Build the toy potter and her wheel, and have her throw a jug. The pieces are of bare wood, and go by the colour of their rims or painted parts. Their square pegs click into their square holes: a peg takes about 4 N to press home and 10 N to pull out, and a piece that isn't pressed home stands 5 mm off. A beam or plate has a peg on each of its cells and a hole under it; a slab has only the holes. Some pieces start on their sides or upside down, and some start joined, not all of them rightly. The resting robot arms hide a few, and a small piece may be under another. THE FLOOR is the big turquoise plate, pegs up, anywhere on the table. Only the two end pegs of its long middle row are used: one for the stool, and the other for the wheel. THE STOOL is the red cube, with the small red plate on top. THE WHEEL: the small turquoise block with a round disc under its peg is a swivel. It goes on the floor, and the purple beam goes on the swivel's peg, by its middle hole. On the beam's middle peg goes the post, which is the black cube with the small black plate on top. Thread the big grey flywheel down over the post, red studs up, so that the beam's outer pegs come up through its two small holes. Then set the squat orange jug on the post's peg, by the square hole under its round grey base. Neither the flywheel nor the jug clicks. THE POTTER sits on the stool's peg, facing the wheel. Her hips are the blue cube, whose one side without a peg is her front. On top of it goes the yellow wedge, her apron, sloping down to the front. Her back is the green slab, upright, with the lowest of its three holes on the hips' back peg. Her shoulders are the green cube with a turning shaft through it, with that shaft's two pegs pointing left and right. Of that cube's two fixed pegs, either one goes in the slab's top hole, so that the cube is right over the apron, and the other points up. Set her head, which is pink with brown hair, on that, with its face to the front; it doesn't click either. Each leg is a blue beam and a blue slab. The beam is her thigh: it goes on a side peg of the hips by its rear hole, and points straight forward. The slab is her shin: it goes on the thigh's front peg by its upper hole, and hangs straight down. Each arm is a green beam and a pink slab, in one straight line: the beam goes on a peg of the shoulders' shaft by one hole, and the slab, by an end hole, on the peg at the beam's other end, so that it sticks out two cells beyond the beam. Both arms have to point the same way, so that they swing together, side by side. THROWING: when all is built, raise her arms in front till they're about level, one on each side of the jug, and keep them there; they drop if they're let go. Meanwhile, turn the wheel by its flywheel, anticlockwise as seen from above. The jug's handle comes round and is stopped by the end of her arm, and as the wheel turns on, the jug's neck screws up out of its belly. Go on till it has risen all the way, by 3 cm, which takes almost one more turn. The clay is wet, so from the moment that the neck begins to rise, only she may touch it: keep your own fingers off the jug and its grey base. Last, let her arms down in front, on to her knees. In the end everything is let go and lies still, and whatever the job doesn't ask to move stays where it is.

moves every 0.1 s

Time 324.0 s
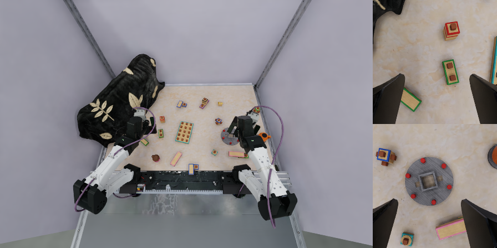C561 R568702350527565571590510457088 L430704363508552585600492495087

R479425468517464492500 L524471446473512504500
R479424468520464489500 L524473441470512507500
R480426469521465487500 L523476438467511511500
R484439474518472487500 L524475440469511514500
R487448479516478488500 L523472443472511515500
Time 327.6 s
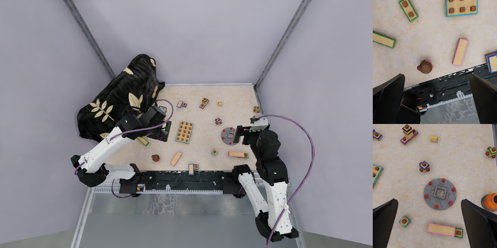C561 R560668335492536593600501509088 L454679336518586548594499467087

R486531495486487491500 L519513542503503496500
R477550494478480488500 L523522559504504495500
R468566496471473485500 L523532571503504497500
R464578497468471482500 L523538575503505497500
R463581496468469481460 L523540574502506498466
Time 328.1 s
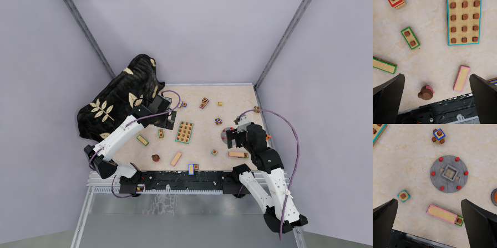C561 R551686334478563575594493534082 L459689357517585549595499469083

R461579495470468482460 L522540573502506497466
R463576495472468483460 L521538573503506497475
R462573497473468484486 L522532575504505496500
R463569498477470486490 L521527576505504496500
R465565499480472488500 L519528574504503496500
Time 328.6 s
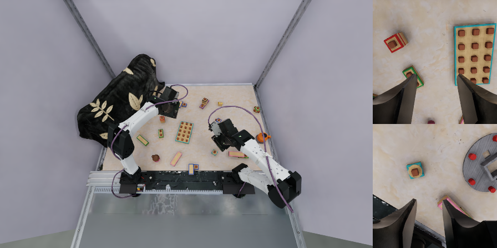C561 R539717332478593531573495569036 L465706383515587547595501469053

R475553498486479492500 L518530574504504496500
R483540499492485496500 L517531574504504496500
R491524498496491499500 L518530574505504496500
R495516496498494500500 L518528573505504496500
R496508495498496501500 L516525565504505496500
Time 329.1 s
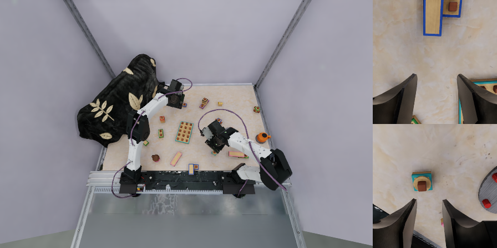C561 R535730332481597517563498578036 L473721411516586549595501468053

R497506494498497501500 L514523557504505497500
R497505494498497501500 L507523539502504498500
R498505494498497500500 L503523524500504499500
R498504493497497500500 L499520510499503499500
R498504493497497500500 L499514506499503498500
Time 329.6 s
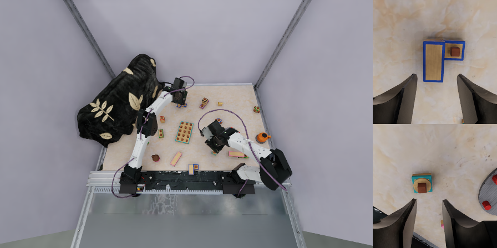C561 R535730332481596518563498578036 L476730424517584551594501467053

R498504493497497500500 L498507504500503498500
R498504493497497500500 L498504504500503498500
R498504493497497500500 L498505504500503498500
R498504493497497500500 L498505504500503498500
R498504493497497500500 L498505504500502498500
R499503494498497500500 L498505504500502498500
R500502495 L497505504500502498500
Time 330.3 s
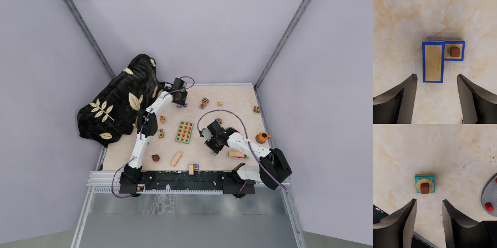C561 R534731331480597516561499579036 L476730424517584551594501467053

R501502497 L497505504500502498500
R501501498 L498505504500502498500
R501501498 L498505504500502498500
L498505504500502498500
L497505504500502498500
L497505504500502498500
L497505504
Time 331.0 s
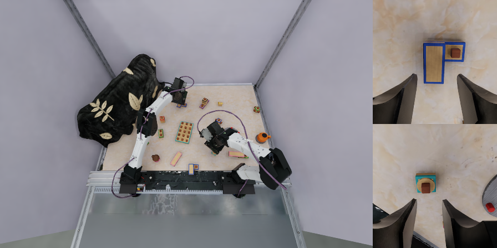C561 R534731331480597515561500580036 L476730424518584551594501466053

L498505502
L499505501
L499505501
L499505501
L499505501
L499506501
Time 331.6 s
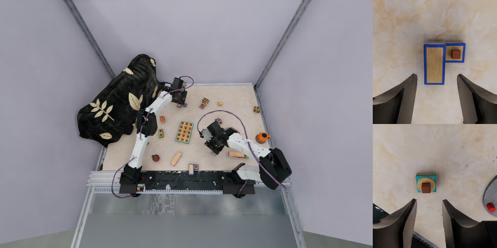C561 R535732330481597515560500580036 L476730425519584551594500466053

L499505500
L499505499
L500504499
L500504499
L500503499
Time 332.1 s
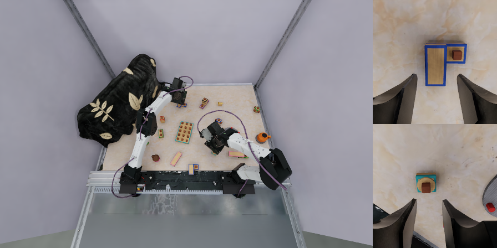C561 R534731330480597515560500580036 L476731425519584551594500465053

L500503499
R499500499 L499504498
R499501499 L499505498
R498504498500499500500 L498508497498501501500
R497507498 L497508497
R495510501501499502500 L497511498498501501500
R493511505502500503500 L497515497497501502500
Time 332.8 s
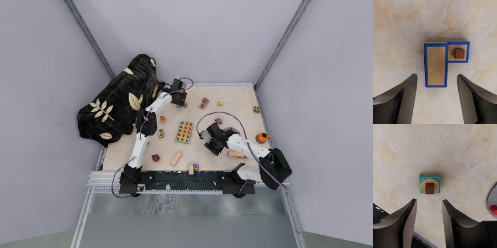C561 R534733329480597514559500581036 L475734424519585549593500464053

R494509507502500503500 L498512498
R496509505501501501500 L499511498
R498509503 L499509498498500501500
R500511501 L499507498
R501510500499501499500 L499508498
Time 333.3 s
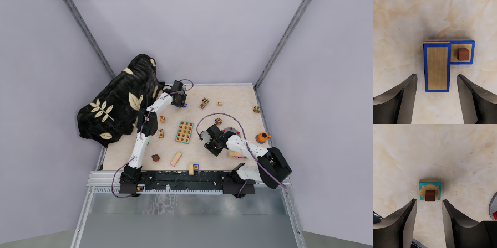C561 R533736329479596515558500581036 L475738424518586548593500464053

R500509501 L499510498498500501500
R499508503 L499511498
R499507503 L499509498
R499505503 L500504499
R499503503
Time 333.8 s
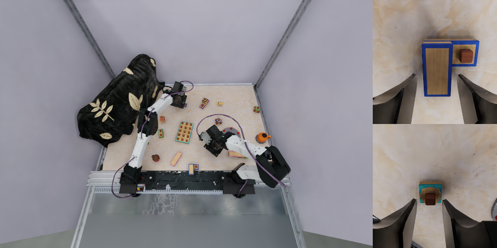C561 R534738329479597515558500581036 L475741423517587546593501464053

R499503502
R500503502
R500503502
R500503502
R500503502
R500503502
R500503501
R500502501
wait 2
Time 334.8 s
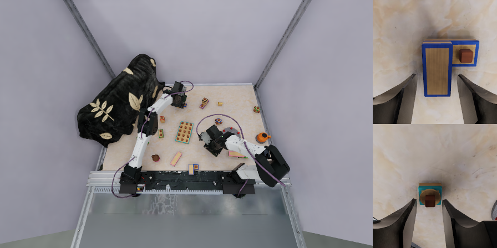C561 R533739329479597515558500581036 L475741423517587546593501464053

hold
R500500501500501500465 L499500500500500500460
R500500501500501500465 L499500500499500500460
R500500501500501500477 L499500499499500500460
R500500501500500500488 L500500499500500500470
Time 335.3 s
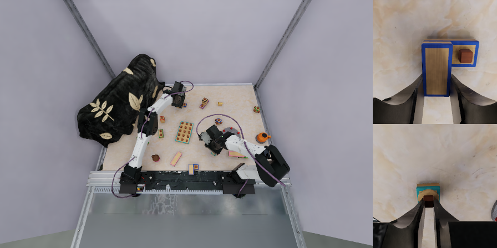C561 R533739329479597515558500581012 L475741423517587546593501464031

R500500501500500500488 L500500500500500500470
R500500501500500500488 L500500500500500500470
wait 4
L500499500
L500498499
L498491497498500501490
L497485494497500501490
L497474495499500500490
L498465498501499499490
R503494497498500499490 L497461497505499497490
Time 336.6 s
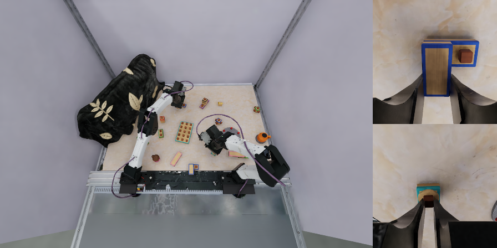C561 R533739329479597515558500581012 L474740421516589543593501464031

R505489494497500497490 L496453497508499496490
R503479497497499498490 L490449488510498495490
R498469501 L486443484512498494490
R485466518502497501490 L480441477514498493490
R474468530503495502490 L476442474514497493490
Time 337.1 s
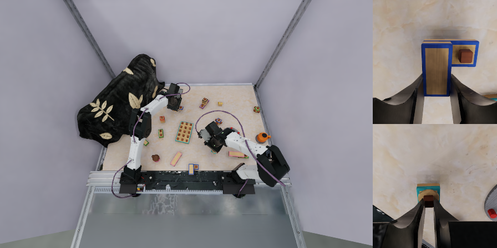C561 R531732332479597514558501581012 L467733410516588544593501464031

R464477543502492501490 L472444466514497493490
R457485550500489500490 L470446460513497493490
R453487552499485499490 L466448452512497494490
R453487550499483499490 L464449447512497494490
R454485547499483499490 L463451444511497495490
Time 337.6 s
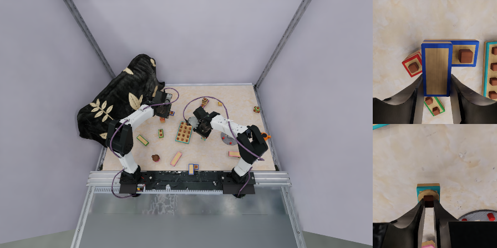C561 R515728355479597512548500588012 L452719388517584551595500468031

R456485543499483499490 L462454441510498495490
R459486539498485499490 L462458440509499496490
R462487536497486498490 L460463435507499497490
R465488532497487498490 L460468431505500499490
R468488529498488499490 L460471428503500499490
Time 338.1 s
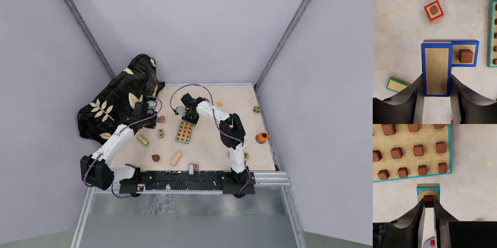C561 R499726374477597510536499593012 L437705367519577561596499471031

R471491524499489500490 L463473432503501499490
R473493522500491501490 L464475435503500499490
R480500512500493500490 L472480452504500500490
R487507504499494500490 L480485466504500500490
R494510495498496499490 L490495481
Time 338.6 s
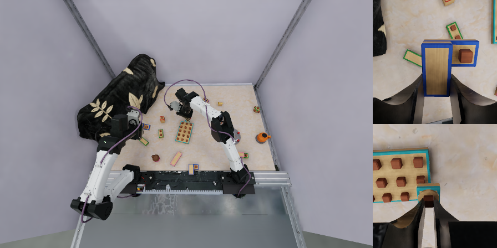C561 R490727386475596510529498596012 L423692347518568571597500475031

R495507494498496500490 L497501490
R495503494499497500490 L501503495498502500490
R495501494 L502502497
R496500494 L502502498
R496500494 L502501499
R496500494 L502501499
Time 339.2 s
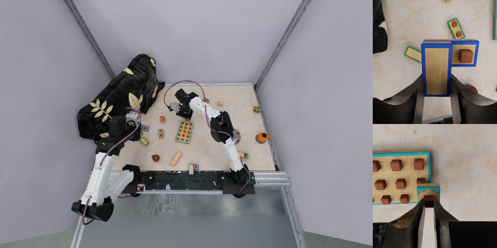C561 R490729386476597509528498596012 L422692345518569571597501474031

R497500494 L502501499
R498500495 L502501499
R498500495 L502501499
R498500496 L502501499
R498500496 L501501499
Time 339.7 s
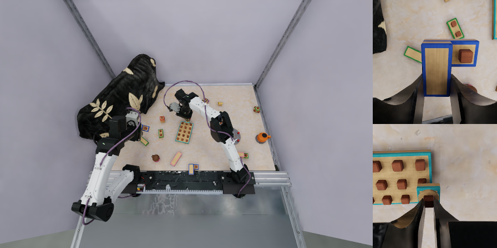C561 R490729385476597509527498596012 L422692345519569570597500474031

R498500496
R498500496
R498500495
R498500496
R498500496
R499499498
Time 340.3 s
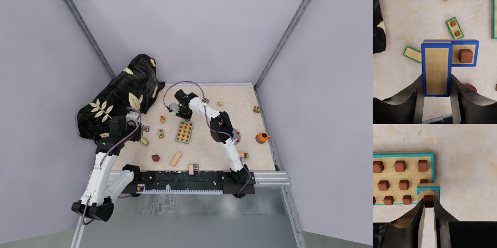C561 R489729385476597508526499596012 L422692345519569570596500473031

R499499498
hold
R500499498
R500499499
R499499498
R499498499
R499498499
R499498499
R499498499
R499499498
R498500498
R497502497
R496503496499499501490
R497503497
R497501498
hold
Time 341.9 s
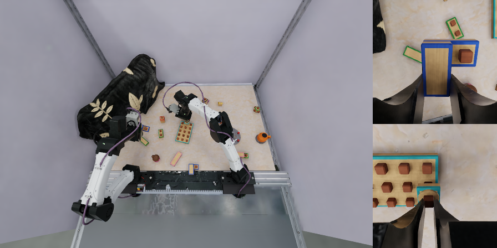C561 R488730384475597507525500597012 L422692345519569570596500473031

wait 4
R499501499
R499502498
R500504498499500500490
R500508498498500499490
R501509499
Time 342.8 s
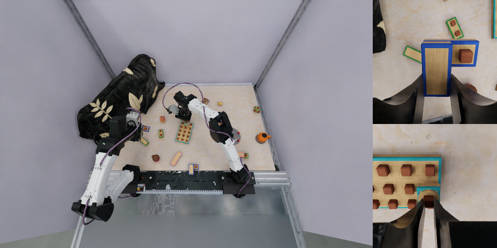C561 R488732383475597506525501597012 L422692345519569570596500473031

R501512499497500498490
R501515499497500498490
R502516499497500498490
R502518498497500498490
R503520497496500497490
R504522496496500497490
R506527494495500495490
R508532492494500494490
R510536490493500493490
R511540489492500492490
R512543488491500491490
R512543487491500491490
R513545487491500491490
R514548485490500490490
R515550484490500489490
R516551484489500489490
R516553483489500489490
R517554483489500489490
R517554483489500489490
R517553483489500489490
R516552484490500489490
R516552484490500489490
R516552484490500489490
R516551484490500489490
R516551484490500489490
R516552484490500489490
R514546486491500490490
R512540488492500492490
R509527492494500494490
R506515495496500497490
R507515496497500496490
R508515497497500496490
R512521496496501494490
R515528496495501492490
R517528498496501491490
R518528501497501491490
R519527505498501491490
R520526508500502491490
R520526512501502491490
R520525514502502491490
R520526513502502490490
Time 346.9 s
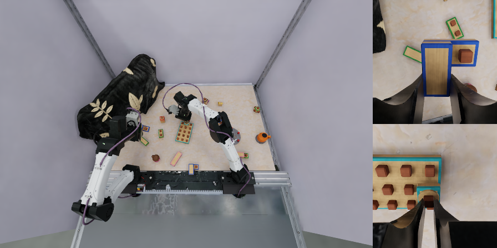C561 R488733383476597506524500597012 L422692345519569570596500473031

R520528512502502490490
R518530502498502491490
R517529496496501492490
R517529495495501492490
R517533491493501491490
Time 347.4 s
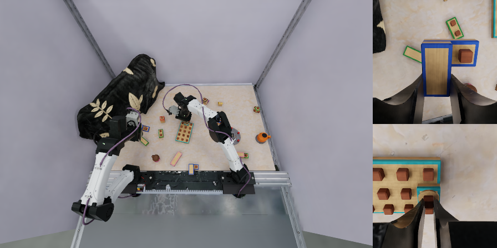C561 R488735384477597506524500597012 L422692345519569570596500473031

R517536488492501491490
R517538486491501491490
R518540485490501491490
R518542483489501490490
R519542482489501490490
R518544480488500490490
R518546478487500490490
R518548476487500490490
R518548476487500490490
R518547477487500490490
R517545478487500490490
R518547477486500490490
R518547476486500489490
R518547476486500489490
R518547477486500490490
R518547476486500490490
R516541480488500491490
R513534483490500492490
R508520490494500495490
R504507497497499498490
R505502500497493497490
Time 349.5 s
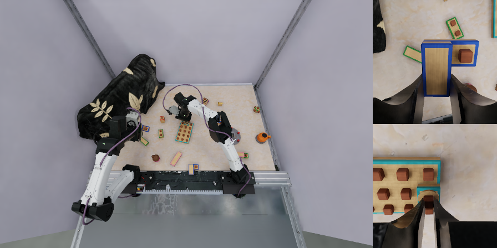C561 R488735384477597506524499597012 L422692345519569570596500473031

R507498504497487497490
R506498510497484497490
R506499514498484497490
R507500515499486498490
R508500512499489498490
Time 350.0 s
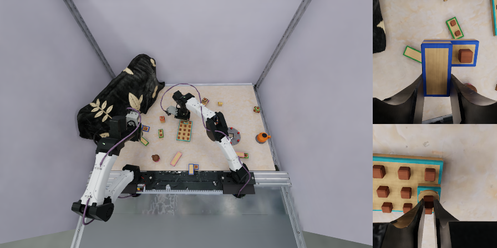C561 R487735386477597501508500600012 L422692345519569570596500473031

R509501510499493498490
R507501511500496499490
R506502511
R505502512501498500490
R505503511
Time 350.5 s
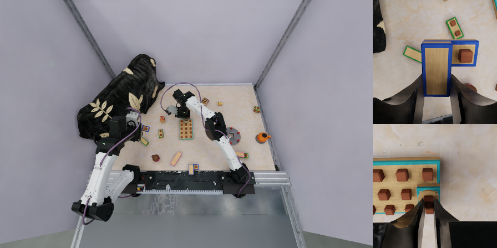C561 R487735389477597500501500600012 L422692345519569570596500473031

R505503509
R506504508
R506504508
R506504507
R506504507
R506504507
R506504507
R506504507
R506504507
R506504507
R505504507501501499518 L508504498499504501490
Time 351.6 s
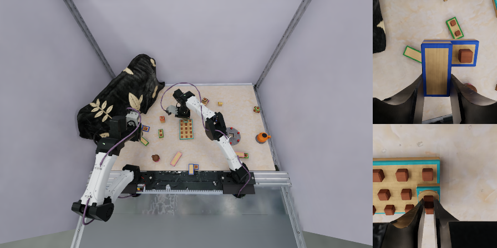C561 R487735390476597500499500600013 L422692345519569570596500473031

R505504507501501499518 L517508497498508501490
R505503507501501499516 L537515496498518503490
R506503506 L553520497499526504490
R508500503500501498500 L567526497499533505490
R510498501499501497500 L572527497499536505490
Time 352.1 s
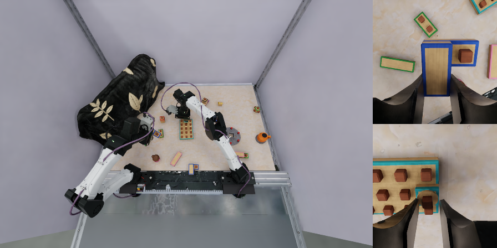C561 R487735390476597500499500600029 L439700341536574557584501445031

R513488500499501497500 L575527496500538505490
R515479500499501497500 L577527494501539504490
R517470501 L578527491501541503490
R517463501502501499500 L579527488500542503490
R519468497503501501500 L579527488500543502490
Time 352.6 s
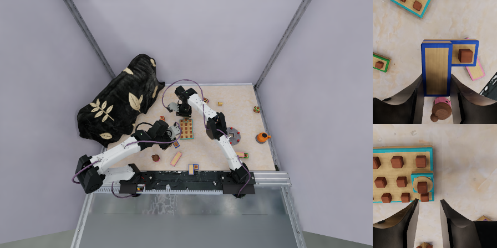C561 R490731392477597500500500600029 L466716335548583527547502412031

R523474493503501501500 L580524487500544502490
R531469486504501503500 L582517490501543499490
R532459489507501506500 L584514491502542497490
R541455484507501507500 L573515494502535496490
R547457479506501507500 L562518495502529496490
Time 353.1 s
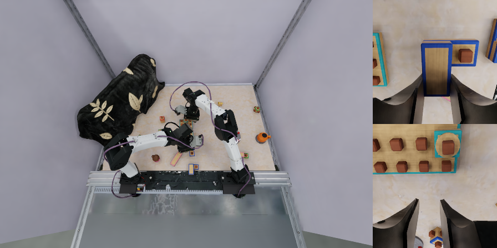C561 R505728383479598496502504600029 L491730331549587500501500400031

R555463471504501506500 L542518497502519496490
R560466465503500506500 L529517499502512495490
R562468461503500506500 L517514498501507496490
R563468459503499507500 L510513496500505497490
R563469458503499507500 L505513494499504498490
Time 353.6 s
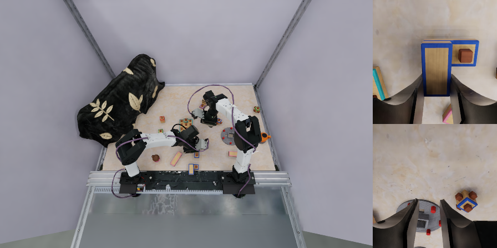C561 R528720369476597496505505600029 L498737332550587497491502400031

R563471456502498507500 L502513492498504500490
R563474454501499506500 L503510492498503500490
R562477451500498506500 L504506493499503499490
R555480455500499505500 L504503493499503499490
R546482459500499504500 L503503493499503499490
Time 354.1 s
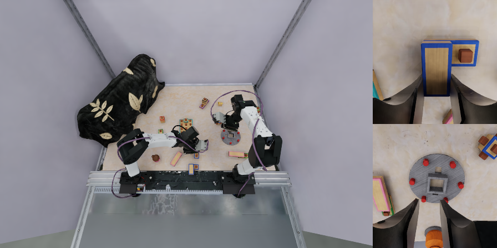C561 R557712355470595504511500599029 L498740332550587497491502400031

R528487471500499503500 L503502493498503499490
R514491479499498503500 L503502492498503500490
R502494485499498503500 L502502492498503500490
R498496487498499503500 L502502492498503500490
R496496487498499502500 L502502492498503500490
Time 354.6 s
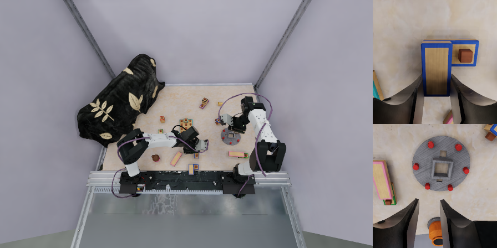C561 R563710352469595505510498599029 L498740332550586497491502400031

R496496487 L502502492498503500490
R496495487 L502502492498503500490
R497495488 L502502493498503500490
R497495488 L501502494
R497495488 L500501496
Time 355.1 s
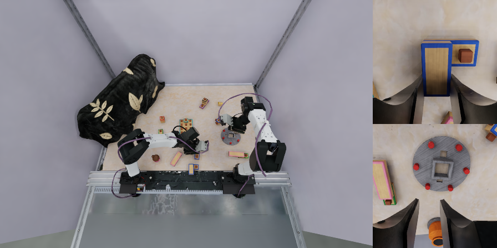C561 R563710352469595505510498600029 L499740331550586495489501401031

R497495488 L500500498
R497495488
R497495488
R497495489
R498496492
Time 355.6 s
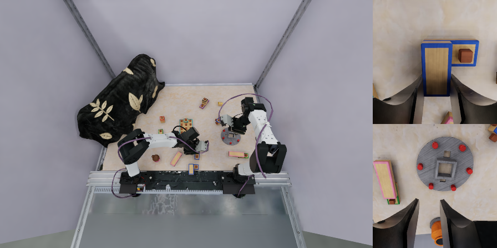C561 R563709350468595504510499600029 L499740330550586495489500401031

R499499495
R499500498
hold
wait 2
R500497488499500501500 L499500500500500501517
R500493476498500501500 L499500500500500501517
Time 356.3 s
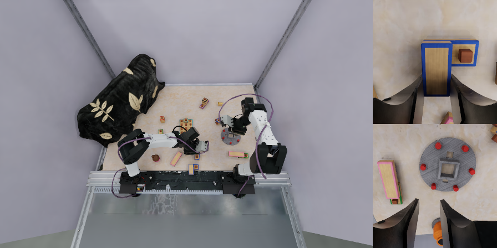C561 R562709348467594503510500600029 L499740330550586494488500401038

R502483456499499501500 L499500500500500500516
R503475441501499501500
R500473439502496499500 L497498499500500501500
R495476443502492498500 L495497498499500502500
R483486460499483496500 L493488497498500503500
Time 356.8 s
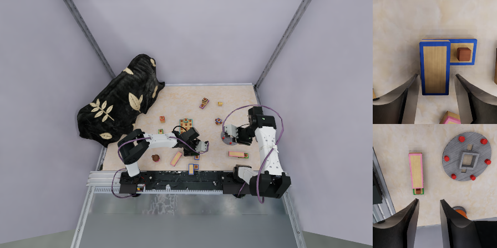C561 R563699331468594510509493599029 L499741330550587494488500401047

R474495473497477494500 L492478496498499504500
R466501483496471491500 L494466497498497503500
R465502488497472490500 L498455500498494502500
R465502488499473489500 L500451502495484504538
R465501489501475489500 L500453502491475507538
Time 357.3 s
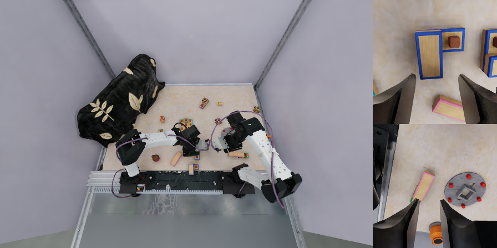C561 R547698321471596494468496595029 L496734328544589490490494401057

R463499489504475489500 L498462501487464513527
R459498490506474490500 L496470501484457518500
R455496489508473492500 L495479501482452521500
R452495487510472493500 L495486501482449523500
R449495481512470495500 L494492502483447523500
